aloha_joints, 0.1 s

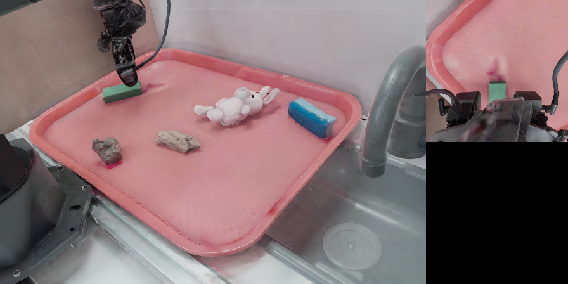R joints 28 10 28 -2 52 64, 258 134 55, 1 0 -100, -57 -82 0, 45. Camera -14 -363 310, 50 61 -62, 67 -72 -16
[0.484, 0.166, 0.491, -0.044, 0.904, 1.116, 1.00]

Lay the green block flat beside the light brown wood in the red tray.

[0.486, 0.190, 0.511, -0.038, 0.860, 1.119, 1.00]
